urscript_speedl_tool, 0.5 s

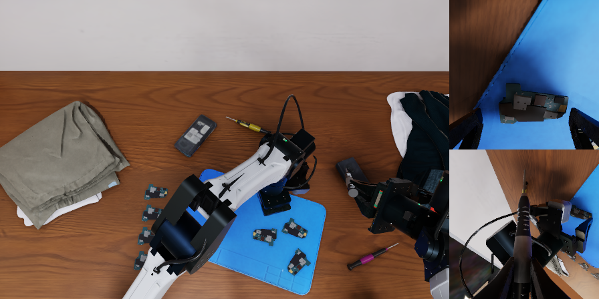R 261 623 255, -48 53 70, -21 70 -68, 15. L 108 816 302, -2 100 -1, 26 0 -97, 76. Camera 837, 0 88 48, 100 0 0

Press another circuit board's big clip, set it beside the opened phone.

speedl(in_tool([0.000, 0.000, 0.000, 0.00, 0.00, 0.00]), a=5) # right
rq_move(255) # right
speedl(in_tool([-0.001, -0.001, -0.002, 0.01, 0.00, 0.00]), a=5) # left
rq_move(60) # left
